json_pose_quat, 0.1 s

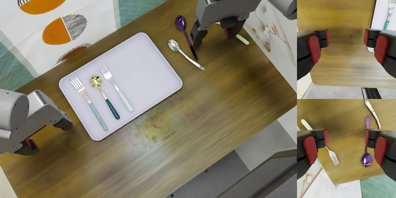R 485 -333 54, 0 0 -100, 33 94 0, 106. L 493 318 108, 0 0 -100, 0 -100 0, 106. Camera 222 128 1032, 20 -14 -97, -56 -83 0
{"right": {"position": [0.485, -0.333, 0.054], "rotation": [0.001, 0.167, 0.986, -0.001], "gripper": 0.106}, "left": {"position": [0.493, 0.318, 0.108], "rotation": [0.001, -1.000, 0.002, -0.002], "gripper": 0.106}}

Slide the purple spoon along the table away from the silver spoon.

{"right": {"position": [0.488, -0.329, 0.056], "rotation": [-0.001, 0.168, 0.986, -0.001]}, "left": {"position": [0.493, 0.319, 0.108]}}
